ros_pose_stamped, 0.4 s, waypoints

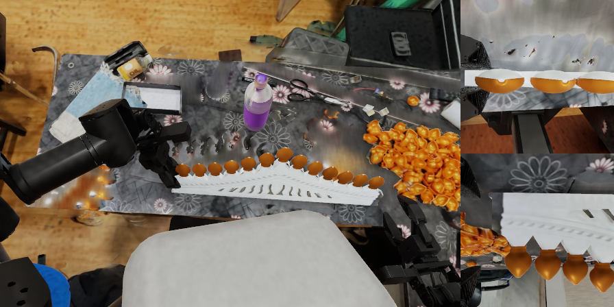R 267 -444 78, 85 20 -48, 49 2 87, 84. L 268 183 42, -43 -39 -81, -88 -3 48, 18. Camera 159 12 903, 24 2 -97, 10 -99 0
right_pose: {position: {x: 0.2669, y: -0.4436, z: 0.0777}, orientation: {x: 0.566, y: 0.649, z: 0.413, w: 0.297}}
right_gripper: {position: 0.0844}
left_pose: {position: {x: 0.2680, y: 0.1829, z: 0.0419}, orientation: {x: 0.717, y: -0.626, z: -0.035, w: 0.304}}
left_gripper: {position: 0.0180}

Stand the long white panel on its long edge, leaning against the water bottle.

right_pose: {position: {x: 0.2635, y: -0.4602, z: 0.0958}, orientation: {x: 0.567, y: 0.652, z: 0.408, w: 0.294}}
right_gripper: {position: 0.0839}
left_pose: {position: {x: 0.2820, y: 0.1914, z: 0.0441}, orientation: {x: 0.718, y: -0.635, z: -0.017, w: 0.284}}
left_gripper: {position: 0.0000}
